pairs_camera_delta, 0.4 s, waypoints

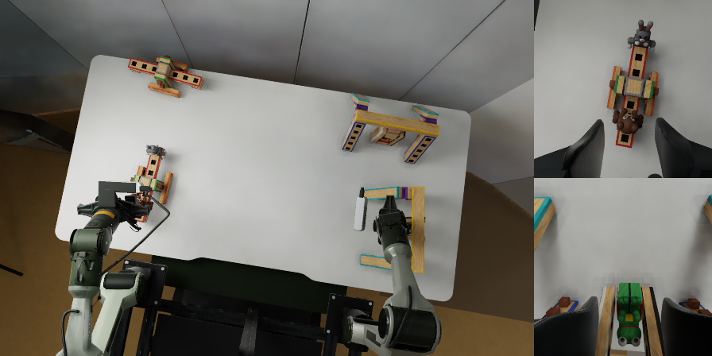R 336 136 1184, 25 13 96, 6 -99 11, 43. L -356 47 1069, -2 -36 93, 100 2 3, 41. Camera 1295, 0 -11 -99

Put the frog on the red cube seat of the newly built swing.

R: position x=-24 y=-2 z=-27 rotation rx=+1.4 ry=-0.1 rz=+2.8 grip=+1 | L: position x=+0 y=+0 z=+0 grip=+1
